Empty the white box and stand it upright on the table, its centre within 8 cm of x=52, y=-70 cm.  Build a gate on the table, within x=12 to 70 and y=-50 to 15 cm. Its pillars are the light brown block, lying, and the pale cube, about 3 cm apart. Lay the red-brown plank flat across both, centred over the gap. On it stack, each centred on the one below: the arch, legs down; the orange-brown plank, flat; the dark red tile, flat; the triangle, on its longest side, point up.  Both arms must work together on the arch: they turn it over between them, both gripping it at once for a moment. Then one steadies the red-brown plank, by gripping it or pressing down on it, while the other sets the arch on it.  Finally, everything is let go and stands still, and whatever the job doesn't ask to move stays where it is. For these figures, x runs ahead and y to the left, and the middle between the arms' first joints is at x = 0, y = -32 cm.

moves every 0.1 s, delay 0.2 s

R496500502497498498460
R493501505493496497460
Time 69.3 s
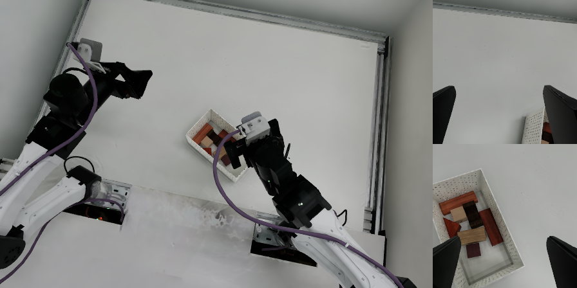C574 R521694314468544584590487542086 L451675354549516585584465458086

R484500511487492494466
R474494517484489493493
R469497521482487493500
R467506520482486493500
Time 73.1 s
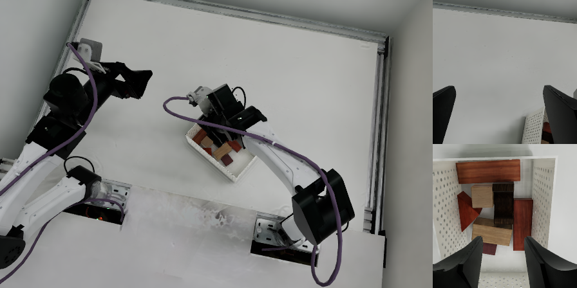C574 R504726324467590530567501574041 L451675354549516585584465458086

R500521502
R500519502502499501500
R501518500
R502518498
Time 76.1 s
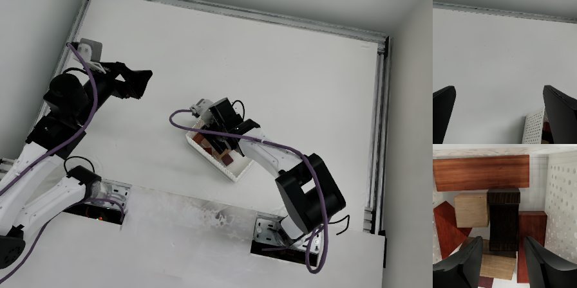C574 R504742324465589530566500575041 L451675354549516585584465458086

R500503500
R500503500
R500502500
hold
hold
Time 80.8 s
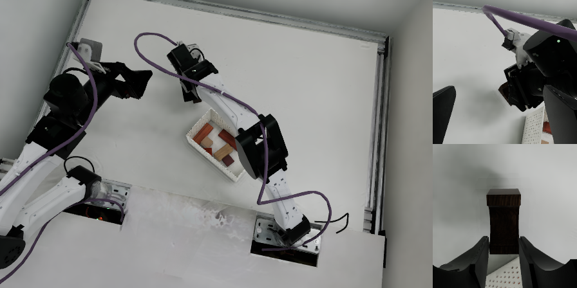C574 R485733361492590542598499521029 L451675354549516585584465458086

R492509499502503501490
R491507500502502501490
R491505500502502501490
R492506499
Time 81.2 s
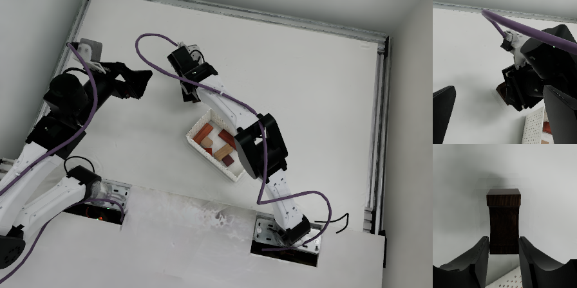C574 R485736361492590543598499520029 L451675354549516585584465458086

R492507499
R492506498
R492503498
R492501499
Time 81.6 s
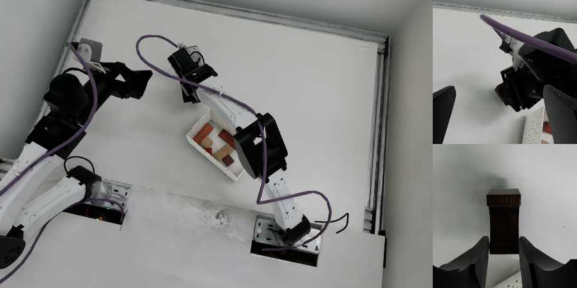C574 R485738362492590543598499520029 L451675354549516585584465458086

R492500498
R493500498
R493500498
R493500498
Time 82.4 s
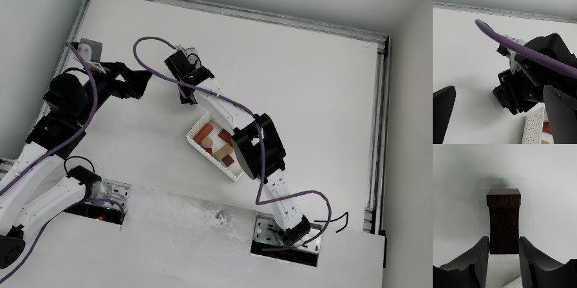C574 R483738361492589544598499519029 L451675354549516585584465458086

R501499501
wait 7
R501504502
R501508502
R501510502501500501490
R502511500
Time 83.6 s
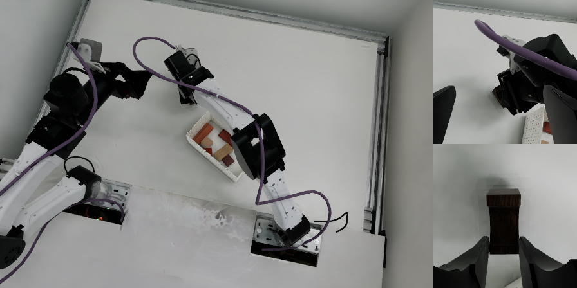C574 R482738361492589545598500518029 L451675354549516585584465458086

R502512499
R501510500
R500510501
R501510500
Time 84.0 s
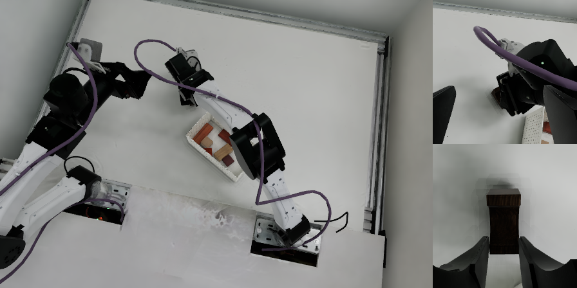C574 R483741361492589545598500518029 L451675354549516585584465458086

R501509500
R501509500
R502508499
R502507498
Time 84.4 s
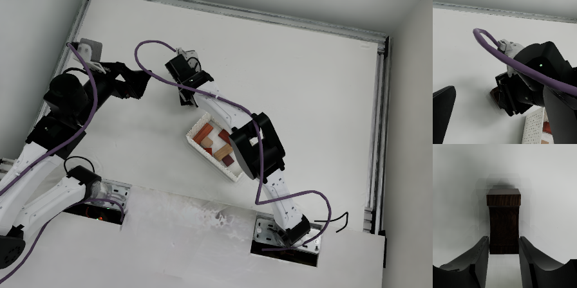C574 R482742362491588546598500518029 L451675354549516585584465458086

R503506498
R502505498
R502505498
R502505498
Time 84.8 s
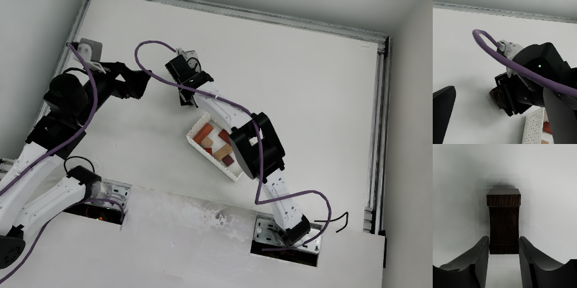C574 R482743362491588546598500518029 L451675354549516585584465458086

R502504499
R501503499
hold
hold
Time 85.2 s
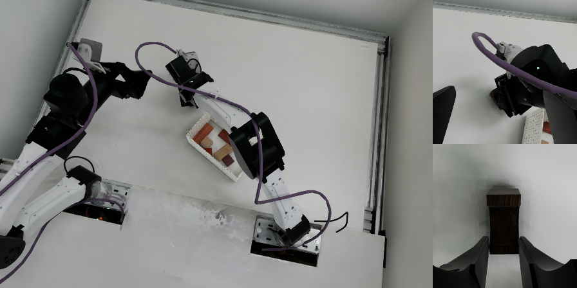C574 R482744361491588546598500518029 L451675354549516585584465458086

R501501500499500500524
R501501500499500500524
R501501500499500500521
hold
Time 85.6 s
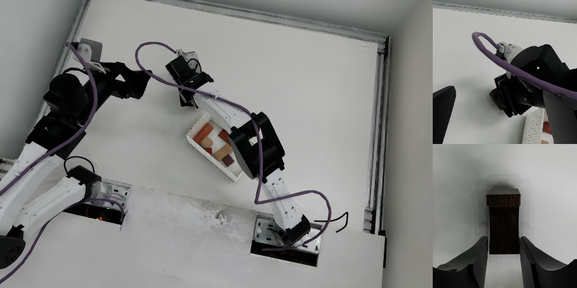C574 R483744361492589546598500518051 L451675354549516585584465458086

R499498499
R498497499
R498497499
R499497499
R499498499
R499486500
R499474500
R499459500
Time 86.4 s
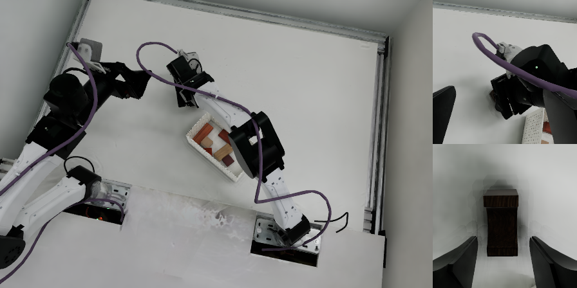C574 R483744361492589545598500518052 L451675354549516585584465458086

R498447502
R499442500
R500451498
R504450495505500503500
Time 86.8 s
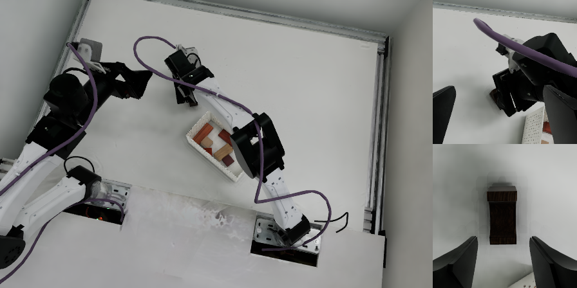C574 R483737362492589544598500518052 L451675354549516585584465458086

R509448491509500504500
R511438491513500507500
R507439496514500507500
R509440500518500509500 L503500499499501501477
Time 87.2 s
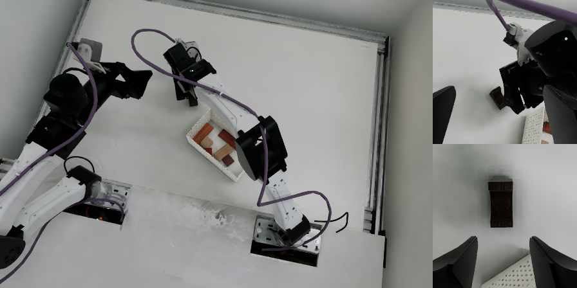C574 R484728360492589544598500518052 L451675354549516585584465458086

R515448499519500509500 L506500497499502502477
R524454492518500508500 L508500496498502504483
R520454499518501507500 L508499496498502504500
R522453501520501508500 L516496492497504507500
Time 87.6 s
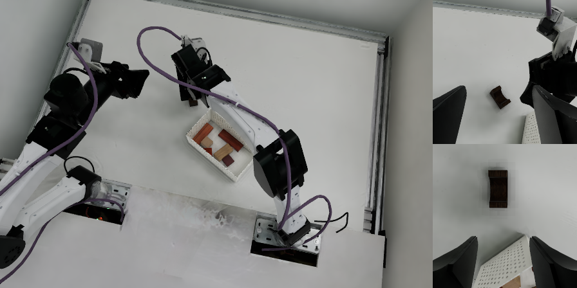C574 R490715354486583554598504520052 L452676354550518585584465458064

R525459498520500508500 L523491488497506509500
R534467490519500507500 L530488484497508511500
R527469495517500507500 L522489487498506509500
R526470495516500506500 L522494487497505511500
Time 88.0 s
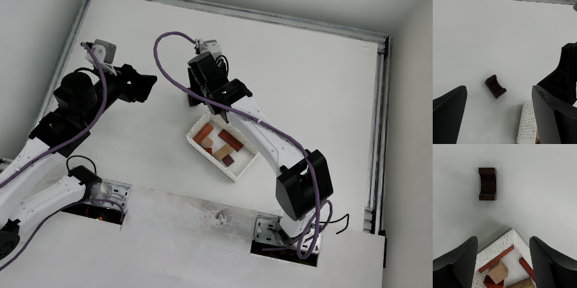C574 R499708350483576563598506520052 L459677350554526580583468454063

R526475494515499505500 L526496485496505513500
R533484486512498503500 L535495480495507514500
R526485490510499502500 L526494485497505511500
R525482491511499503500 L522500486497503512500
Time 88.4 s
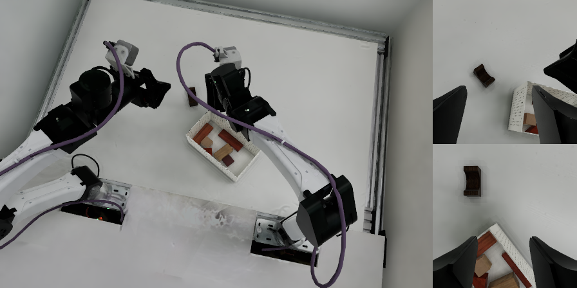C574 R507704347481569569598507520052 L467677346557534575582473449063

R524484491511498503500 L522505486496503512500
R532490485510498502500 L532507481495506513500
R528488488510499501500 L527506485496505510500
R524485490510498502500 L523511486496503509500
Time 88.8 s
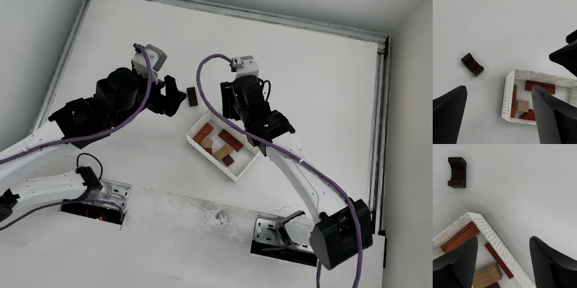C574 R519704340481566573598506520052 L479679339558546567580481443063

R522487490510497501500 L522514486496503508500
R526491488509497501500 L528517484496504509500
R520491491508498501500 L523513488497503507500
R519490491508497501500 L524514488497503506500
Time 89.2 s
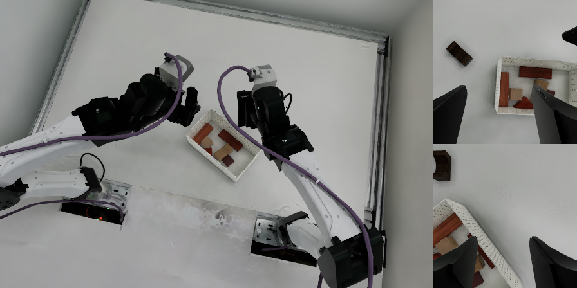C574 R528703336482562576598504520052 L487686334556556560578487439063

R519491490508497501500 L524513488497503506500
R525494486508497501500 L530515485496504506500
R520493489507498501500 L526512488497503505500
R518493489507497501500 L525515488496503506500
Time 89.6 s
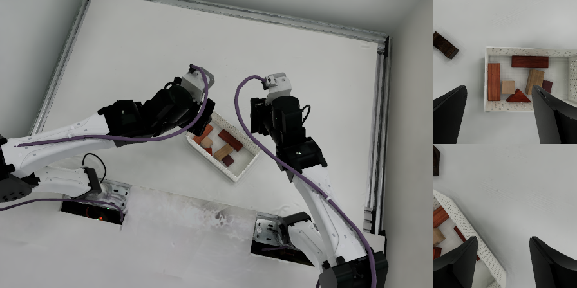C574 R536702332482559578598503520052 L495694330554564555576491435063

R519496488507496500500 L525515487496504506500
R524500484506496500500 L531517484496505507500
R519498486506496500500 L526515485496505506500
R518496485506495499500 L523520485495506508500
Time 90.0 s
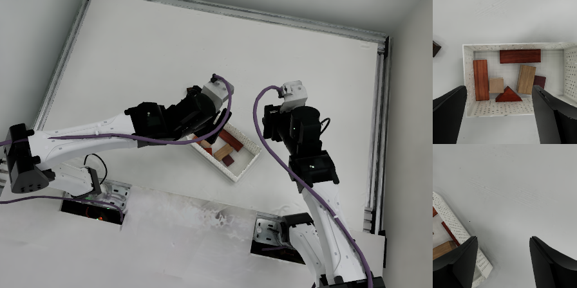C574 R545701328483555582598503519052 L503702326551570549573495432063

R517499484505495499500 L519521488494506508500
R520503483504495499500 L520521488494507508500
R517503484503495500500 L517521487494507508500
R507503489502494500500 L512513488496506506500
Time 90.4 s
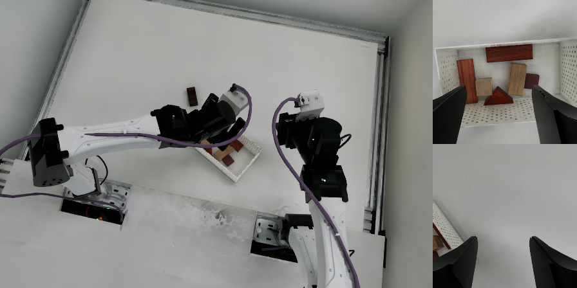C574 R553699324484550585598501518052 L509711324547577543570497429063

R500503492502494500500 L508509490496506505500
R497503494501494500500 L505506493497507505500
R498503495502495500500 L505506494497507505500
R500502496502497500500 L504507496497507506500
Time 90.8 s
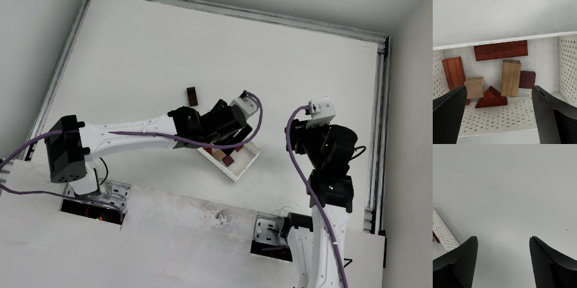C574 R556699322483549585598500520052 L511716322544581539568498427063

R500502496502497501500 L502507497497506506500
R499502496502497501500 L502505498497506505500
R500502497 L501504498497505505500
R498502497 L501503498498505504500
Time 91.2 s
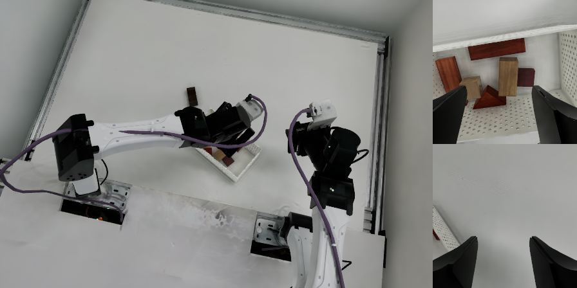C574 R558699321482548586598500521052 L512720320541585534564499423063

R497502498 L502501499498504503500
R497502498 L501499499499503503500
R497502498 L501498500499502502500
R497502498 L501496501
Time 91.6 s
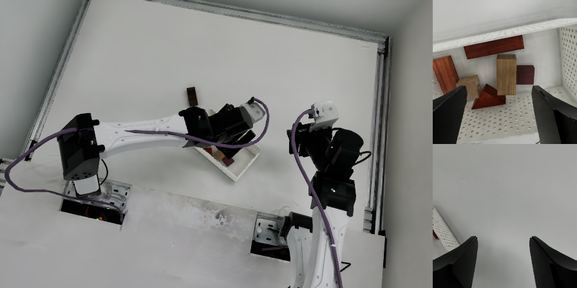C574 R558699320481548586598500522052 L512722319540586531562500422063

R498502499 L501496501
L501496501
L501496501
hold
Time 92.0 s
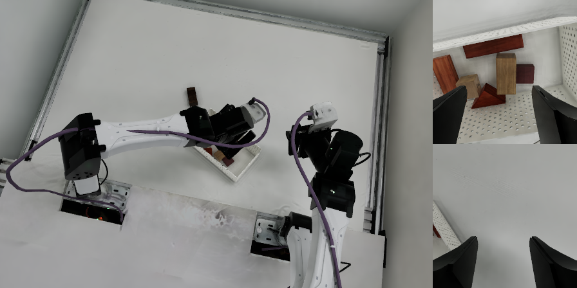C574 R557700320479548585597501523052 L512722319539587530561500421063

R500498501
R500498501
R500498501
R501498501
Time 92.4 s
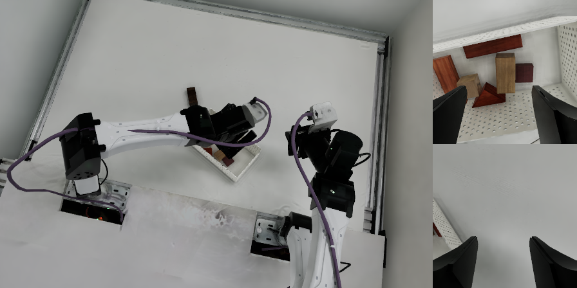C574 R557700320479548585597501524052 L512721319539587530561500420063

R501499501
hold
hold
L505504498
L509509495501498499500
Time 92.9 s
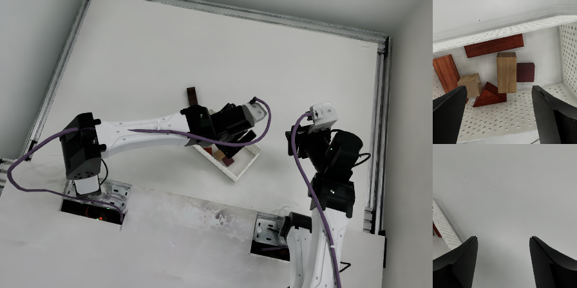C574 R557700320479548585597501524052 L512721319538587530561500421063

L509521495
L508531497
L506526498
L502530496
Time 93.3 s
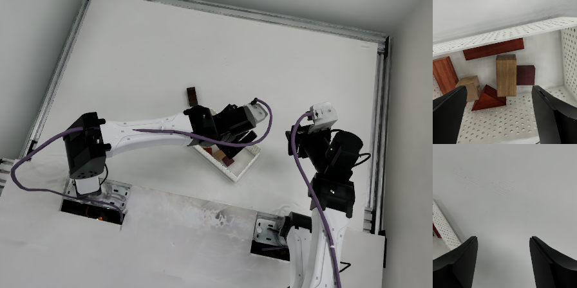C574 R557700320479547586597500524052 L513724320538588530561500421063

L501529496
L501529496
L500528496
L501521496
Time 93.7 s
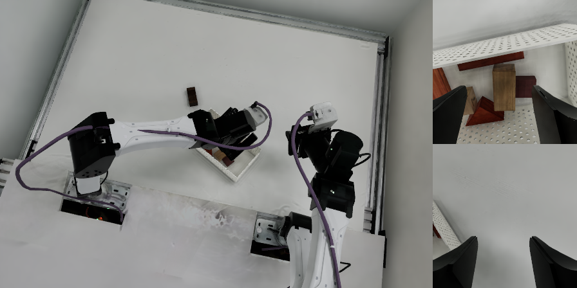C574 R557700320479547586597500524052 L514732320538587530561500421063

L500518496
L500516496
L498517496
L497519495
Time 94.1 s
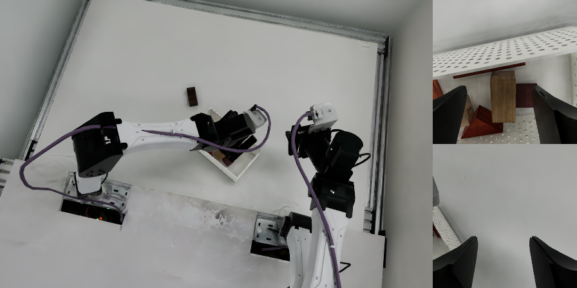C574 R557700320479547586597500524052 L515736320539587530561500421063

L497519495
L497517495
L497515495
L496513495
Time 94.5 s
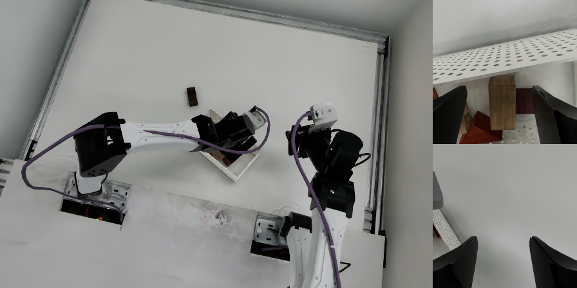C574 R557700320479547586597500524052 L515738320539587530561500421063

L496511495
L495510495
L495510495
L495510495
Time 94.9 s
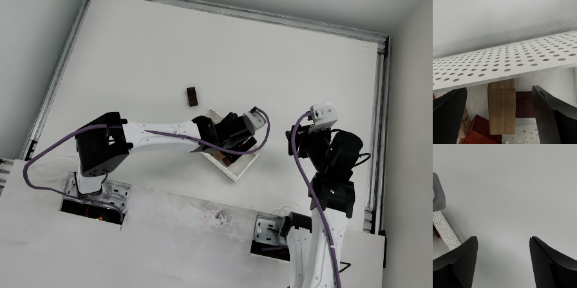C574 R557700320479547586597500524052 L515740320540587530561500421063

L495510495
L495508495
L498504496
L501501497
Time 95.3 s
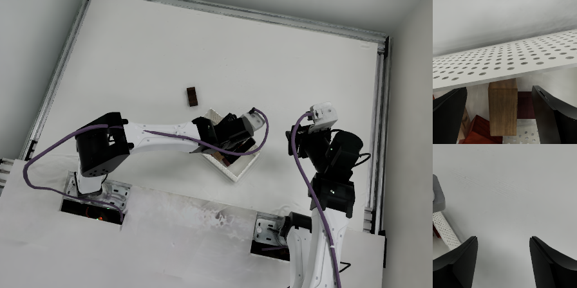C574 R557700320479547586597500524052 L514742320538587531562500422063

hold
hold
hold
hold
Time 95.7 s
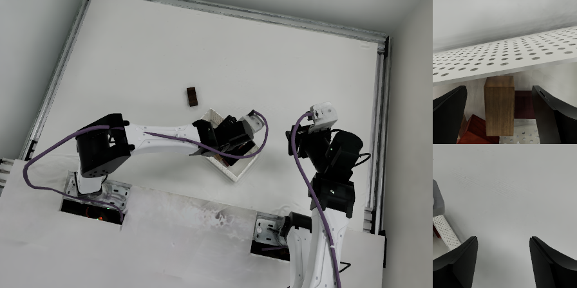C574 R557700320479547586597500524052 L514742319539587531563500422063

L499500500499501500460
L499500500499501500460
L499500500499500500462
L500500500499500500484
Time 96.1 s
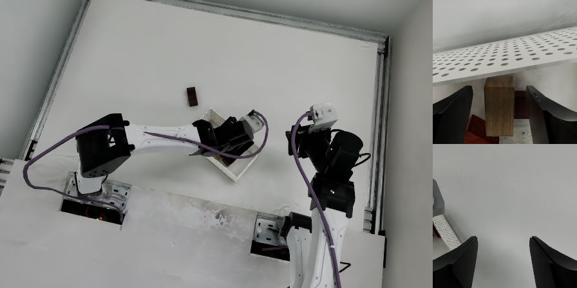C574 R557700320479547586597500524052 L514742319539587532563500422040

L500500500499500500485
L499500500499500500485
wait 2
L500488500
L500476500
L500453500
L501430501
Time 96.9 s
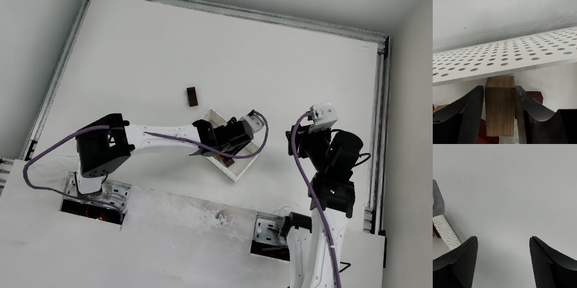C574 R557700320479547586597500524052 L514742319538587531563500422029

L504410502
L502423502502500496490
L496423500
L491437501
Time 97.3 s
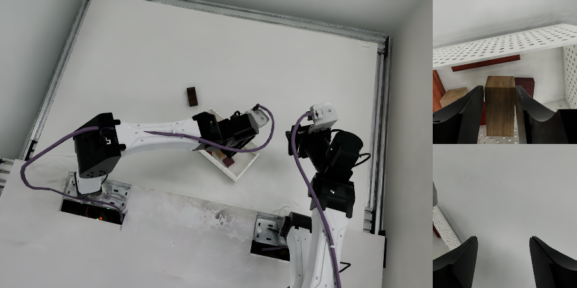C574 R557700320479547586597500524052 L516729319538588530562500422029

L492439503
L498452518502499499490
L500470531502499498490
L498488529
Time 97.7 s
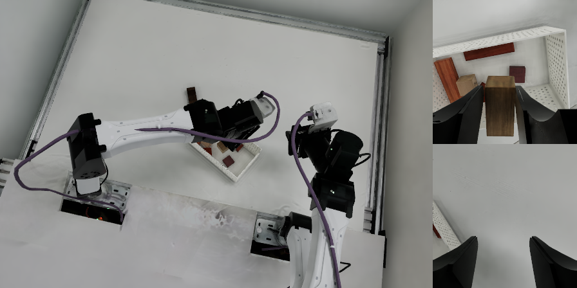C574 R557700320479547586597500524052 L517711319540586531562499422029

L500497537502500501490
L506498538503501500490
L512492544504502497490
L510489536504502496490
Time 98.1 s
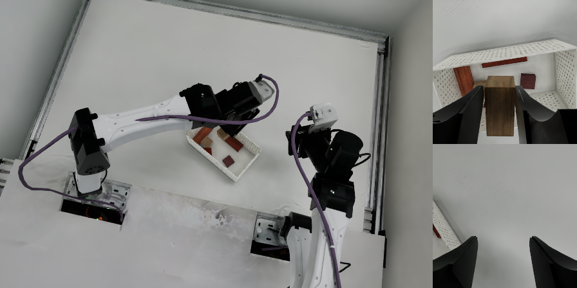C574 R557700320479547586597500524052 L517708329539586532564499424029

L511491538504502495490
L514493539505502495490
L519494546505502493490
L516494540505502494490
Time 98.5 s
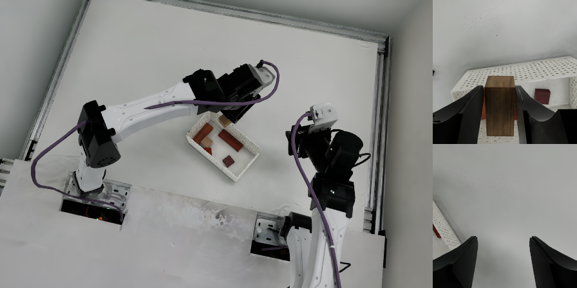C574 R557700320479547586597500524052 L518709339539586534565500424029

L514500539505502494490
L515504537505502495490
L519508540505502494490
L517505536504502494490
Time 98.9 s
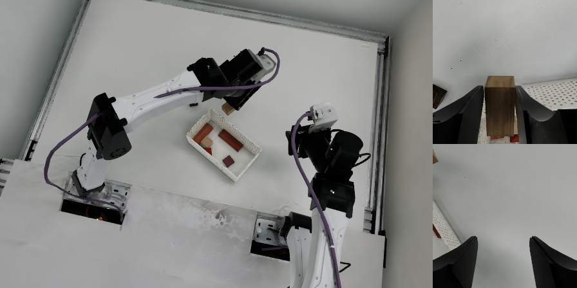C574 R557700320479547586597500524052 L520713350540585535566500425029

L514509536504502496490
L514510536503502496490
L518512539503502496490
L515510533503502497490
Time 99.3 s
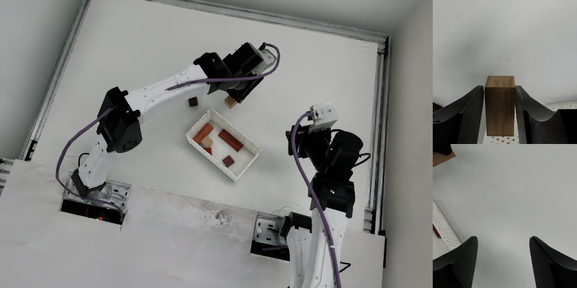C574 R557700320479547586597500524052 L523721359540585535566500425029

L510513526502502499490
L507512518501502500490
L507510514
L505510512500502500490
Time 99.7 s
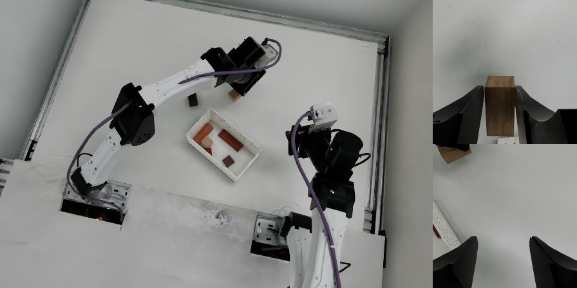C574 R557700320479547586597500524052 L526730368540585535566500425029

L502508511
L503502512
L502500509501501500490
L503497508
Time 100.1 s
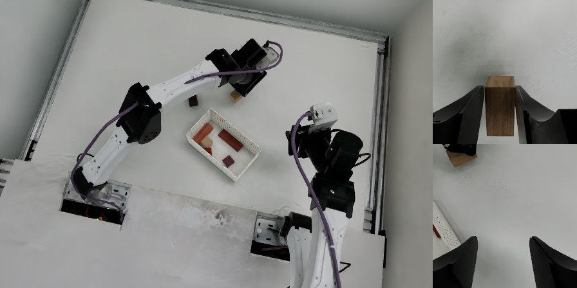C574 R557700320479547586597500524052 L527736369538586533566499425029

L503498507501501500490
L501500505
L500501505500501501490
L500501505
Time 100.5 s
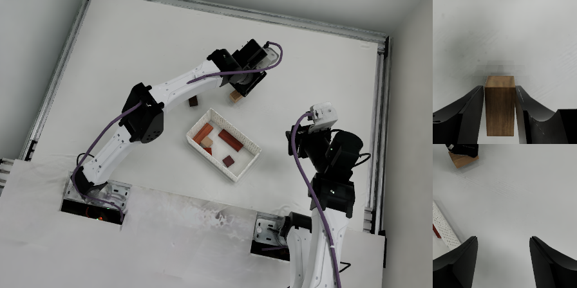C574 R557700320479547586597500524052 L527738370538587532566499425029

L500497505
L500494505
L501492505
L501491505
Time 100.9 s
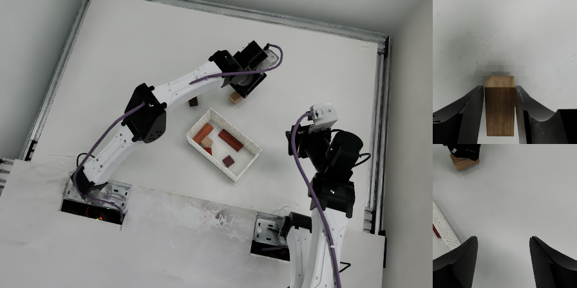C574 R557700320479547586597500524052 L527740370537588531566500425029

L501491505
L501492505
L500495504
L499499502
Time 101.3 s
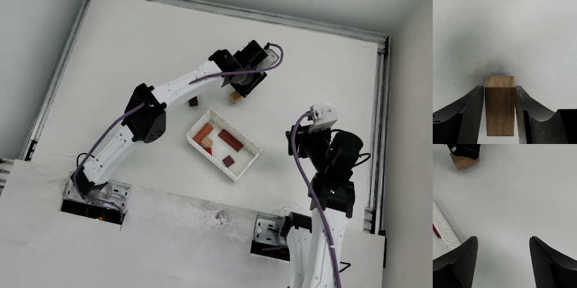C574 R557700320479547586597500524052 L528739371538587532565500424029

hold
hold
hold
hold
